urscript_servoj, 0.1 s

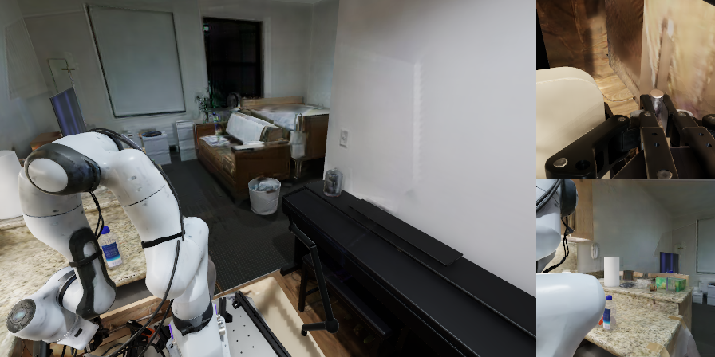R joints 60 19 6 -153 -68 149 -134, 182 280 -81, 38 -26 -89, 92 -1 39, 13. Camera -576 45 757, 80 -43 -41, -47 -88 0
servoj([1.0432, 0.3397, 0.0980, -2.6631, -1.1936, 2.5991, -2.3376])
rq_move(219)

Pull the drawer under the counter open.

servoj([1.0230, 0.3255, 0.1374, -2.6931, -1.1057, 2.6444, -2.4188])
rq_move(255)
